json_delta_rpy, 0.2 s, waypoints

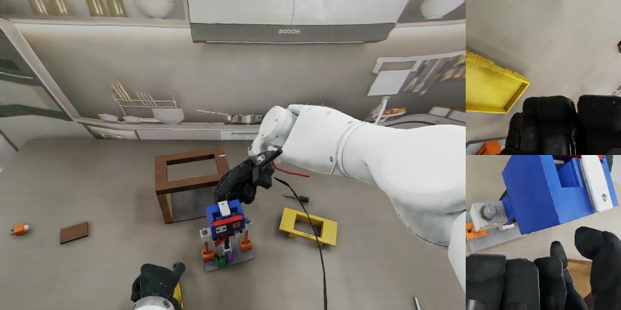R 477 29 165, -66 73 -18, -26 0 97, 17, tips -16 -134 176, -16 -165 175, -15 -132 119, 0 -126 108, 13 -127 98. L 315 155 26, 2 0 -100, 95 32 2, 89, tips -51 101 189, -50 210 189, -9 142 118, 2 139 106, 16 129 87. Camera 96 -6 694, 72 1 -69, 3 -100 1

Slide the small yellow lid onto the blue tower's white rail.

{"right": {"position": {"x": -0.1, "y": -0.1, "z": -0.1}, "rotation": {"roll": 0.0, "pitch": 0.0, "yaw": -0.1}, "grip": 0.20, "thumb": {"thumb_x": 0.1, "thumb_y": 0.0, "thumb_z": 0.0}, "little": {"little_x": 0.1, "little_y": 0.0, "little_z": 0.1}}, "left": {"position": {"x": -1.8, "y": 2.9, "z": -6.9}, "rotation": {"roll": 0.2, "pitch": 0.3, "yaw": -0.1}, "grip": 0.89, "thumb": {"thumb_x": 0.2, "thumb_y": 0.1, "thumb_z": 0.1}, "index": {"index_x": 0.3, "index_y": -0.2, "index_z": 0.1}}}
